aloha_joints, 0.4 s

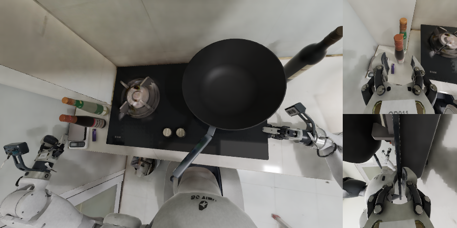R joints -101 -21 87 -96 63 -8 74, 346 -236 101, 17 98 -3, -3 -3 -100, 9. L joints 125 -54 -171 -116 12 -21 -69, 285 611 267, 91 13 -40, 14 -99 0, 62. Camera 302 -1 733, 17 24 -96, 4 -97 -23
[2.190, -0.941, -2.980, -2.033, 0.213, -0.360, -1.212, 0.49, -1.767, -0.369, 1.527, -1.667, 1.099, -0.134, 1.286, 0.07]

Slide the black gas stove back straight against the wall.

[2.190, -0.941, -2.980, -2.033, 0.213, -0.360, -1.212, 0.50, -1.742, -0.356, 1.475, -1.656, 1.132, -0.187, 1.270, 0.32]
